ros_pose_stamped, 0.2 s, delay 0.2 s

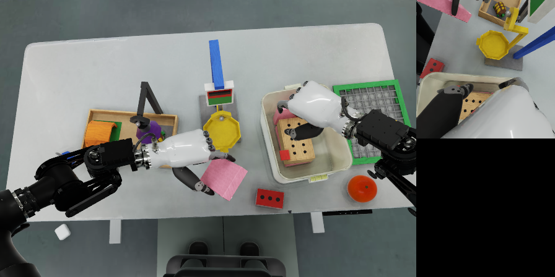R 417 -149 154, 5 48 -88, 95 24 18, 38, tips 30 96 226, 41 153 226, 11 109 168, -6 123 161, -22 138 155. L 302 10 119, -35 -70 -62, 81 -56 16, 73, tips -55 74 231, -64 169 224, -16 105 170, 1 120 164, 17 134 159. Camera 160 -10 869, 29 5 -96, 1 -100 -5
right_pose: {position: {x: 0.4175, y: -0.1495, z: 0.1539}, orientation: {x: -0.580, y: -0.776, z: -0.213, w: 0.128}}
right_gripper: {position: 0.0383}
right_thumb: {thumb_x: 0.0303, thumb_y: 0.0960, thumb_z: 0.2257}
right_index: {index_x: 0.0415, index_y: 0.1528, index_z: 0.2257}
right_middle: {middle_x: 0.0108, middle_y: 0.1092, middle_z: 0.1679}
right_ring: {ring_x: -0.0058, ring_y: 0.1234, ring_z: 0.1611}
right_little: {little_x: -0.0224, little_y: 0.1377, little_z: 0.1554}
left_pose: {position: {x: 0.3019, y: 0.0096, z: 0.1193}, orientation: {x: 0.813, y: 0.388, z: -0.344, w: 0.265}}
left_gripper: {position: 0.0729}
left_thumb: {thumb_x: -0.0552, thumb_y: 0.0735, thumb_z: 0.2312}
left_index: {index_x: -0.0637, index_y: 0.1686, index_z: 0.2237}
left_middle: {middle_x: -0.0157, middle_y: 0.1052, middle_z: 0.1700}
left_ring: {ring_x: 0.0008, ring_y: 0.1202, ring_z: 0.1643}
left_little: {little_x: 0.0175, little_y: 0.1342, little_z: 0.1586}

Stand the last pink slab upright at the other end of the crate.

right_pose: {position: {x: 0.3563, y: -0.0911, z: 0.1947}, orientation: {x: -0.389, y: -0.864, z: -0.298, w: 0.119}}
right_gripper: {position: 0.0415}
right_thumb: {thumb_x: 0.0299, thumb_y: 0.0962, thumb_z: 0.2256}
right_index: {index_x: 0.0413, index_y: 0.1525, index_z: 0.2257}
right_little: {little_x: -0.0224, little_y: 0.1377, little_z: 0.1553}
left_pose: {position: {x: 0.3019, y: 0.0096, z: 0.1190}, orientation: {x: 0.813, y: 0.388, z: -0.344, w: 0.265}}
left_gripper: {position: 0.0574}
left_thumb: {thumb_x: -0.0553, thumb_y: 0.0735, thumb_z: 0.2312}
left_index: {index_x: -0.0643, index_y: 0.1692, index_z: 0.2232}
left_middle: {middle_x: -0.0157, middle_y: 0.1052, middle_z: 0.1699}
